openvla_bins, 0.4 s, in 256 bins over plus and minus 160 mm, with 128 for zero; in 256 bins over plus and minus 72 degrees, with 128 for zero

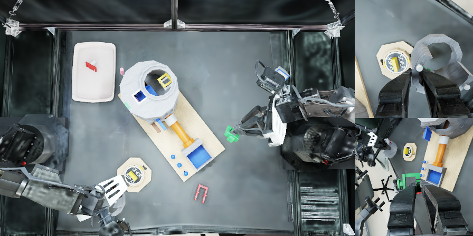R 146 27 568, -77 26 59, 37 -57 74, 4. L -186 227 704, 15 27 95, -82 57 -4, 10. Camera 846, 2 -10 -99

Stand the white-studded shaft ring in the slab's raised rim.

115 148 139 74 146 141 0 187 74 90 115 146 100 0
